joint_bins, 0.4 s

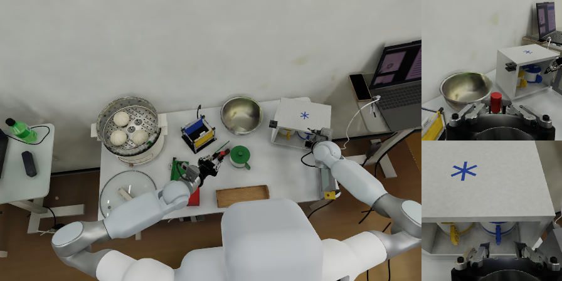R joints -13 19 -39 93 112 -23 43, 556 -468 138, 54 -20 -82, -34 -94 0, 39. L joints 6 -33 51 -123 -72 15 -22, 482 -19 287, 64 -64 -42, -71 -71 0, 18. Camera 14 57 1409, 43 -3 -90, -11 -99 -2

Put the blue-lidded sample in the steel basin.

128 131 128 123 126 126 125 109 128 128 128 128 128 128 128 0
